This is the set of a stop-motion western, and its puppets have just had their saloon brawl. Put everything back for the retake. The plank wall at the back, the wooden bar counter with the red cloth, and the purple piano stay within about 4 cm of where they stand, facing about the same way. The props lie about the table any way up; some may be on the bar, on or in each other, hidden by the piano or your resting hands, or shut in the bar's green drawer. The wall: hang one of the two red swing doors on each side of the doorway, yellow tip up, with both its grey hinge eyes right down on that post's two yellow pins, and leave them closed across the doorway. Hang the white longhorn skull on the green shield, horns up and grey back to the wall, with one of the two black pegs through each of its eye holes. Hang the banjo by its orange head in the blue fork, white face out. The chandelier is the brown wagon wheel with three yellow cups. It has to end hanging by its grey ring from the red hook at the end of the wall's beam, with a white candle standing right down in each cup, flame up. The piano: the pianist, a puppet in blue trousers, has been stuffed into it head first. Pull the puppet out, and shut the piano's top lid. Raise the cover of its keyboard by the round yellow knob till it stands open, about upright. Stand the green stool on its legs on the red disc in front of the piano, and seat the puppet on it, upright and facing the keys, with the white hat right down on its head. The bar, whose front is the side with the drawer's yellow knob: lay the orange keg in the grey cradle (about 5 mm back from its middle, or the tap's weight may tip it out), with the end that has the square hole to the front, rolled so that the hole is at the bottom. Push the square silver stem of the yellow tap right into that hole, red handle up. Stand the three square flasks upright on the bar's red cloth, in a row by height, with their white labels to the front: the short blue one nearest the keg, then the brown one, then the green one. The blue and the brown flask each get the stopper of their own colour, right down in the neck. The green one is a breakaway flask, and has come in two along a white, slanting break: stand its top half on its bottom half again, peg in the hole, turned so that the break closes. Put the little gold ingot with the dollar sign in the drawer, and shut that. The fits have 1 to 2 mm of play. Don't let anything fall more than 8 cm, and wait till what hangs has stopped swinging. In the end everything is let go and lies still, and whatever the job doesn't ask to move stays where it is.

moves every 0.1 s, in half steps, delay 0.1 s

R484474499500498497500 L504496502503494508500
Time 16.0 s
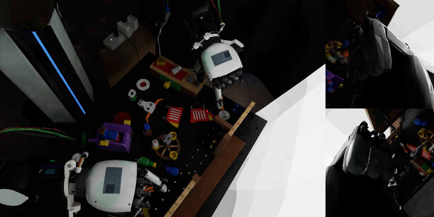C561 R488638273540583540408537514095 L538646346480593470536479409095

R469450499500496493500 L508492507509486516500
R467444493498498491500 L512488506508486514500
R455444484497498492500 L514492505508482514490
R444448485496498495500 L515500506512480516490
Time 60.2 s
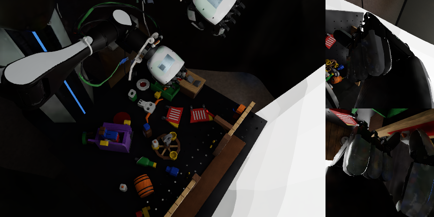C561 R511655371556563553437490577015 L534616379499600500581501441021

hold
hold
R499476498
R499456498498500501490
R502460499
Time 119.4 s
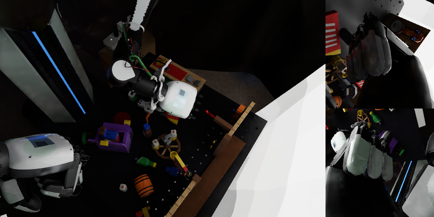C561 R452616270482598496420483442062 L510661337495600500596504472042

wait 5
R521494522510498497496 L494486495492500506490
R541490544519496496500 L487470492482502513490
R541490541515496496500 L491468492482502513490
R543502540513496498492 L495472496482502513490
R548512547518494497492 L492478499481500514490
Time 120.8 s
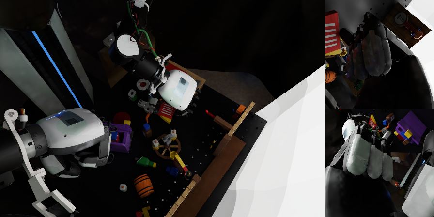C561 R466617287487597519424503435051 L504653335478595479593514467042

R544528545517496500489 L493490500481502514490
R546530548518494501491 L490490500479502516490
R541530544517494502494 L491492502481502514490
R542532546516494501490 L492492503484502515490
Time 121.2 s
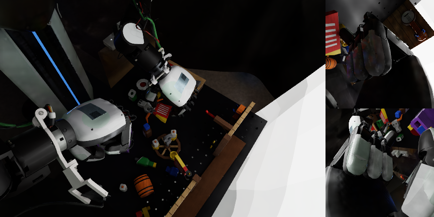C561 R474621296488594531426513434040 L501651334468589467591519463042

R544534552517494500491 L491494502482502516490
R541532547516494501494 L491496502481500514490
R537536549517494502490 L492496503481502514490
R541536554518494501491 L491498504481502514490
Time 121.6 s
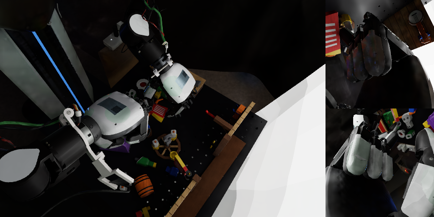C561 R483625306489589544430524433029 L498649332457578455588524458042

R536536551516494501493 L492498503482502513490
R531540551513494500500 L492500503485502514490
R526540551511494502500 L491498502485502514490
R521540544510496503500 L492498503486502511490
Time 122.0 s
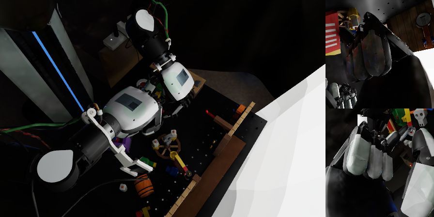C561 R489630314489585552432531434022 L496648332450569447585527454042

R515532536508496501500 L495500504489502508490
R508520521 L490500503484502515490
R503510508 L484496499477504520490
L489500506487504512490
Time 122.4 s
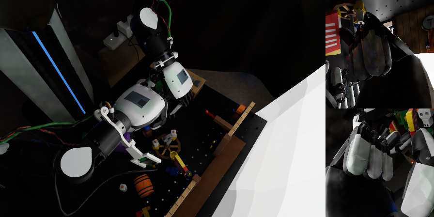C561 R491635320487582555433534434022 L494647330443556440582529450042

L493502508487502510490
L492498499482502513490
L487500502485504514490
L490500503487504512490
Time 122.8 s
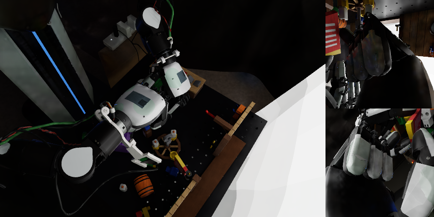C561 R491635320487582555433534434022 L491645330438543435578529445042

L492500503487502512490
L490500503487502512490
L496504505493502508490
L500508507
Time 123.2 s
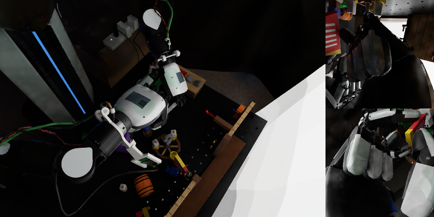C561 R491635320487582555433534434022 L489644329433531432574530440042

L504506505
L504504502
hold
hold
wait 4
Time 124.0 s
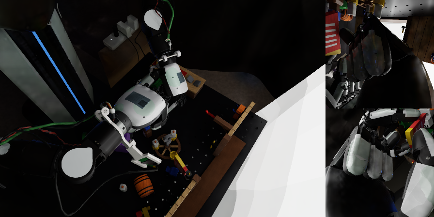C561 R491635320487582555433534434022 L489645330433531433574530440042

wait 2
R499510508
R499520516498498501500
R498524517
R499514516
R497512512
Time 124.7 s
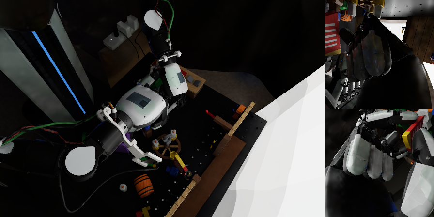C561 R492638321487583555433533434022 L489645330433531433574530440042

R498510511
R498514511
R498512511
R497512512
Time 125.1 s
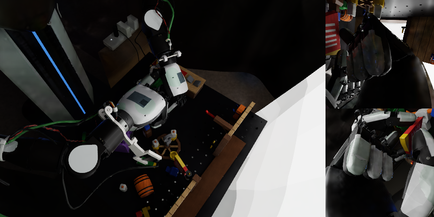C561 R491640323487583555433533433022 L489645330433531433574531440042

R496512511
R498508507
R498504504
hold
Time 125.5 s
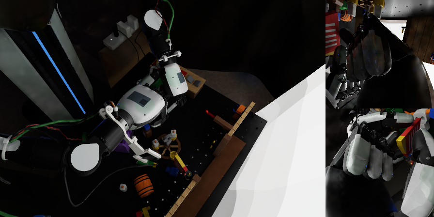C561 R491642324486583555433533433022 L489645330433531433574531440042

hold
R500500503500498500480
R500500503500498500480
R500500503500498500489
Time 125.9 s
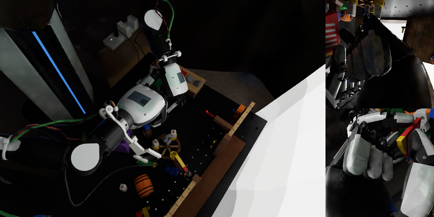C561 R491642324486583555433533433011 L489645330433531433574530440042

hold
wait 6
L500498500500500500520
L498498501500500500520
L497500500500500500516
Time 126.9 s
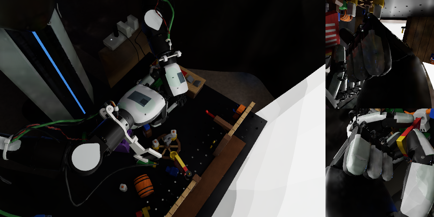C561 R491642324486583554434533433009 L489645330433531433574531440044

L500500500500500500510
R502500496 L500500500500500500507
L500500500499500498506
L500500500499500498505
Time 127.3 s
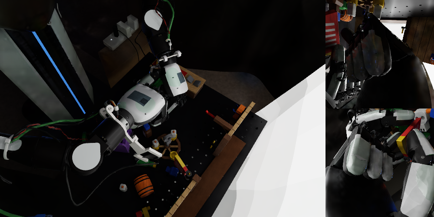C561 R491642325486583554434533433009 L489645330433531432574530440051

L498502501502500499505
hold
hold
hold
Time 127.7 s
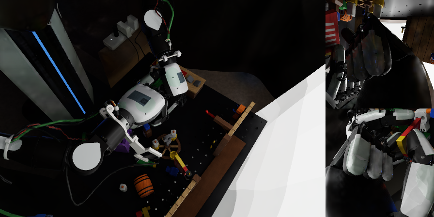C561 R491642325486583554434533433009 L489645330433531432574530440052

hold
L516492515
L533482530
L557472535496490508500
L571462531490482517500
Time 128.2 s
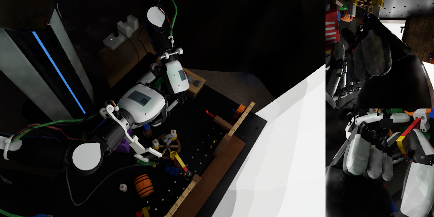C561 R491642324486583554434533433009 L491644333432530433573532440052

R507472492500510493496 L570464523488480521500
R515444484499520488496 L563468517488480521500
R515442484500520487496 L546478511492486516500
R518450474499526488496 L540478507492488519500
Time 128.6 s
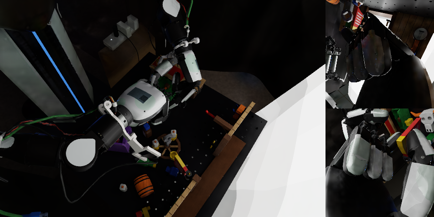C561 R493637324493583555431536437009 L501637336437515424575539446052

R521460469497534492496 L544472505488484527500
R525468466496540495496 L550468503485484529500
R526470465496540495496 L551470501485486529500
R525480466496540501496 L548472501485486529500
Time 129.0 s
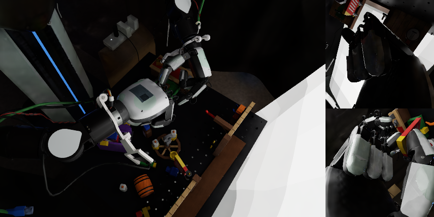C561 R498630318509584553420538454009 L508631336444495418571548449052

R525486466497540502496 L546472501485486529500
R527492469495538504496 L543472500485488529500
R528498471496538505496 L542472499483490530500
R530502470496538508496 L540474497483490530500
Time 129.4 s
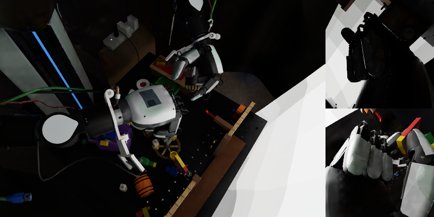C561 R503628310522586546409535476009 L517624336455474414564557449052

R529506473497536510496 L539474495483490530500
R532508476496534511496 L538474494482492529500
R533510477496534511496 L537474492480494530500
R534514479495536514496 L537476492480494530500
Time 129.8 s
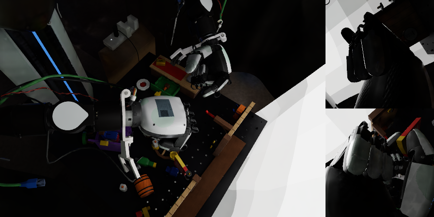C561 R508630303526589538404528500009 L524618335469454417555563445052

R537516479494534515496 L534478492480494530500
R538518484495534516496 L534478492480494530500
R539520488495532516496 L532480493480496530500
R538520491496532518496 L532480493480496530500
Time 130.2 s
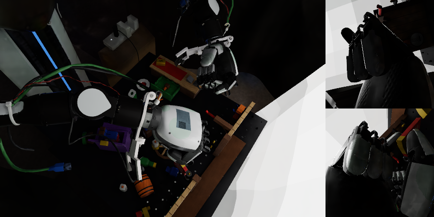C561 R514634296524593527405517526008 L533611334487436425542566437052

R539520495494532519496 L534482492479496528500
R539520498493532518496 L534484492479498528500
R538518504495530516496 L531488491479498528500
R530512513497518510496 L518496491488500517500
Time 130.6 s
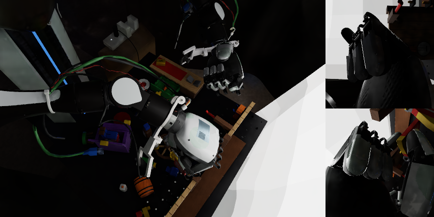C561 R519638292518597519411507545008 L539607334503425434532563429052

R525506514498514507496 L514506492491500514500
R521506512498514507496 L518508494489498516500
R518508504498514507496 L518510494491498514500
R515506506499510506496 L511510494494500512500
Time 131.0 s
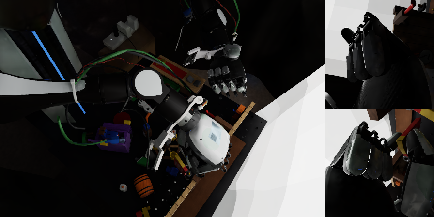C561 R523640292514598516417503555008 L544606333512421440526561425052

R516506511499510506496 L504508495498502507500
R516506511499512506496 L500504497
R517508512498512507496
R517508512498510504496
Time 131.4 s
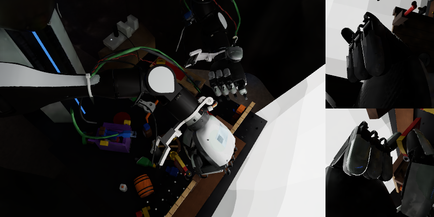C561 R525642292512598514421501562008 L545607332515420442523560423052

R512506513
R507502512
R502500506
hold
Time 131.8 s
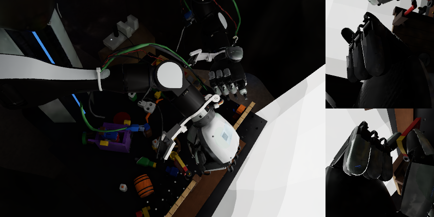C561 R527642294511598514423500564008 L545607332515420442523560423052

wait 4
R505502504
R509504508497500500496
R510504510498500497496
R509504516
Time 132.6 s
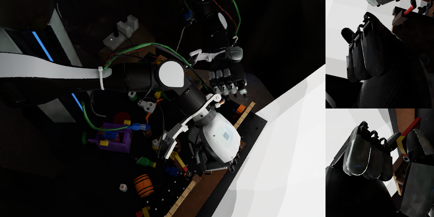C561 R528642294512599512424501565008 L545608332515420442523560423052

R509506516496498498496
R511504514
R506504511
R502502506
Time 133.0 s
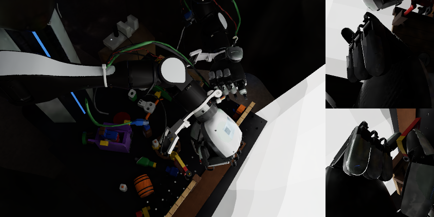C561 R529643297513599510423503564008 L545608332515420442523560423052

hold
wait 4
R497500500
R500504503
R502506503502498499496
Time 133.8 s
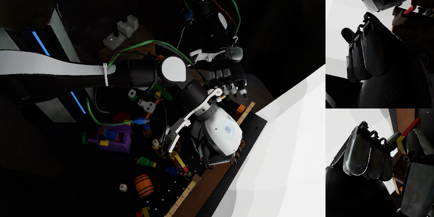C561 R529643297513599510423503564008 L545608332515420442523560423053

R502510503
R501510502
R500506500
R500506500
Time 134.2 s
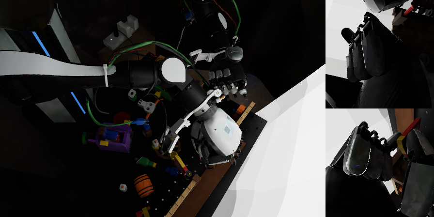C561 R530644297513598511423503564008 L545608332515420442523560423053

R500506500
R500506503
R500506503
R500506503
R500506500
R500506500
R500506503
R500506503
R501506502
R500506500
R498506501
R500506500
R500506503
R500500503
R498494501
R498488501
R498484501
R500488500
R502490499
R502494499
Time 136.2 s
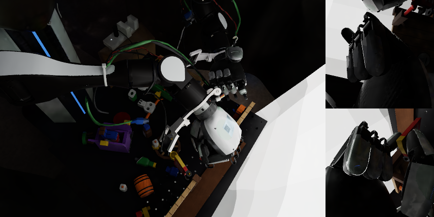C561 R529643298513598511423503564008 L545608332515420442523560423053

R500496500
R500496500
R500496500
R500496500
R500496500
R502496499
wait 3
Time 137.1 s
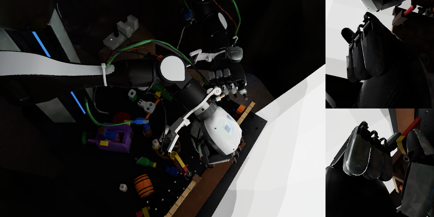C561 R529642298513598511423503563008 L545608332515420442523560423053

hold
R503504500500498503496
R503508498
R503506498
R501504502
hold
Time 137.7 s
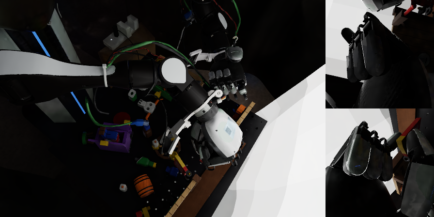C561 R529643296512599511423503564008 L545608332515420442523560423053

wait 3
R502500503
R501498504501498502496
R502498503
hold
hold
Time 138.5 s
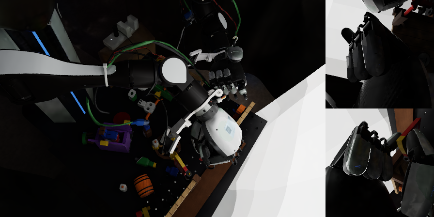C561 R529643297511599512422501563008 L545608332515420442523560423053

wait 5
R498500497
R498500494
R498504497
R500508500
R500512500
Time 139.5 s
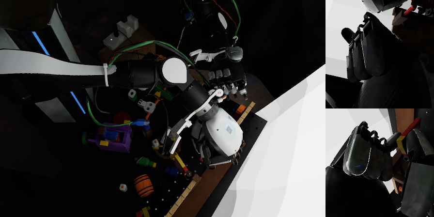C561 R530643297511599512422502563008 L545608332515420442523560423053

R500514500
R497512500
R498506501
R497504500
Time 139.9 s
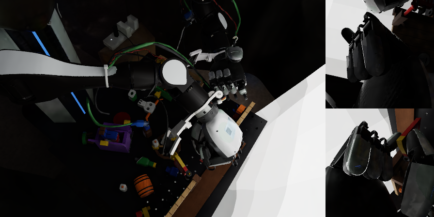C561 R530644297512599512422502563008 L545608332515420442523560423053

R497504500
R497504500
R499504498
R498504501
R498504501
R500504500
R499504498
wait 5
R500508503
R500512503501502502496
R500516500
R500518500
R500512500
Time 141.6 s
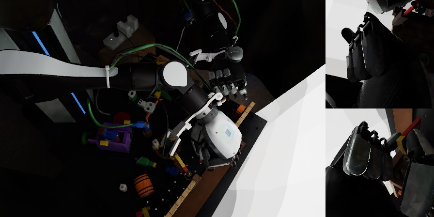C561 R529646297511599512423501563008 L545608332515420442523560423053

hold
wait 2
R501496502
R501498502499500498514
R500498500500500500514
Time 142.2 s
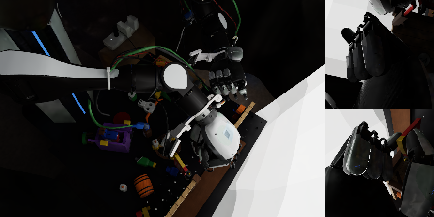C561 R530648297511599512423501563008 L545608332515420442523560423053

R499498498500500500510
R500498500500500500506
R500500500500500500505
R500500500500500500505
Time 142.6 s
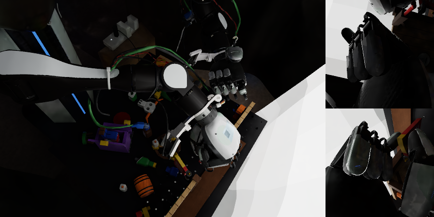C561 R530648297511599512423501563012 L545608332515420442523560423053

R500500500500500500505
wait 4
R496476498 L498488511501504484500
R495454496 L494478522503508470500
R488432491498500494500 L500478530502510466500
R481424482496500488500 L508482534501508469500
R478438481497500490500 L511488527502504476500
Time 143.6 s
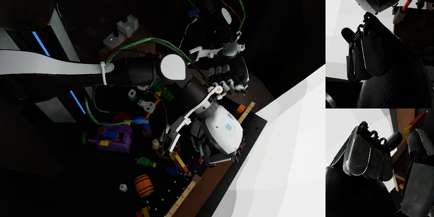C561 R529637297514598510422504562012 L542606336495421440528557423053

R455462471494498482496 L506492525501506474500
R436478465489496473500 L501492527501510469500
R437494470490496483500 L504494519502506479500
R427514463490498483500 L504494519500506477500
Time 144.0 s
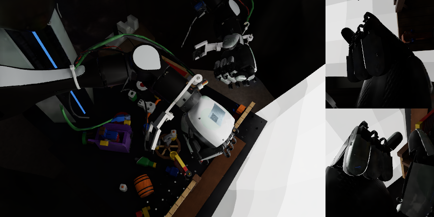C561 R523630295528596506421519559012 L542605340480423439533553422053

R424520459488496474500 L499494526500510470500
R437524473491496484500 L502496519502508479500
R440546470493498488489 L504496519502506479500
R449554473490496477489 L498498521501510472500
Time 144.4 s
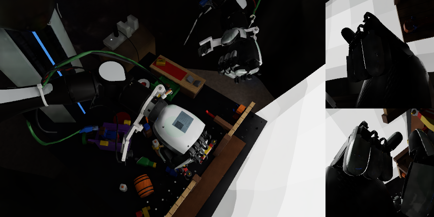C561 R513633290545589501426537556007 L542605345462430440538548421053

R455552484490496487495 L500496517502508479500
R469564489493500498500 L503496520500506477500
R494560495495500494500 L498498524501510469500
R499544498 L497500530502512466500
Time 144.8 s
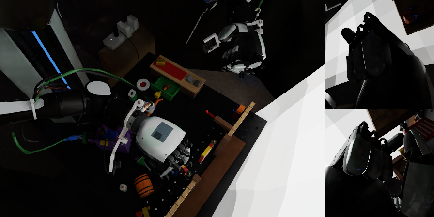C561 R508642287554584497429548551000 L541606349445440441540542419053

R497528502 L500496530501512464500
R500508503 L500496530501512464500
L500496530501510464500
L500496530501510464500
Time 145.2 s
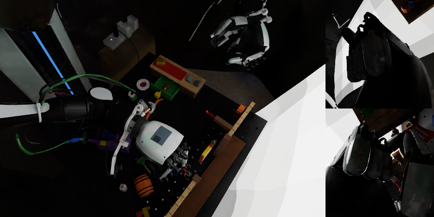C561 R508647288552585498427546551000 L540607354429455446542535416053

L499494531503512465500
L501492534502512466500
L501490534499510466500
L500494533499510463500
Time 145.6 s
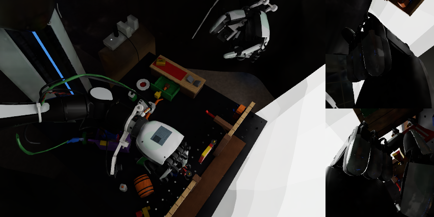C561 R508646288552585497427546551000 L538609359415476452541527413053

L498494534501510464500
L498492534501510464500
L500494533501510464500
L500494533499510466500
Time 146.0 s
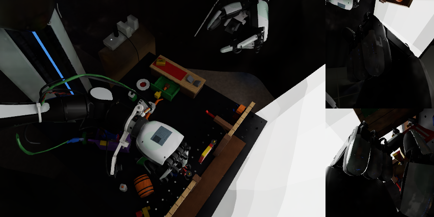C561 R508646288552585497428546551000 L538610365409501460540519410053

L497494532499510466500
L495496534501512464500
L495496534499512463500
L494498532496510465500
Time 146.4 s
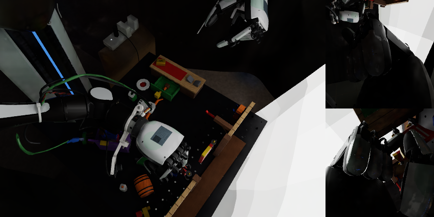C561 R508646288552585497428546551000 L537612371408526469535512407053

L495498529497510470500
L495500524499506478500
L498502517498504484500
L497506512499502488500
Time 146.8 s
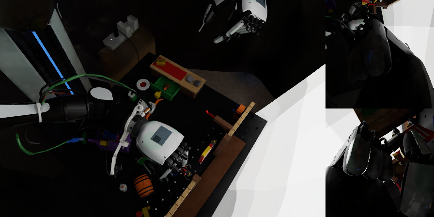C561 R508646288552585497428546551000 L536613376413543475531506405053

L498510514500502490500
L500510513500502490500
L500512513502502489500
L498510511502504489500
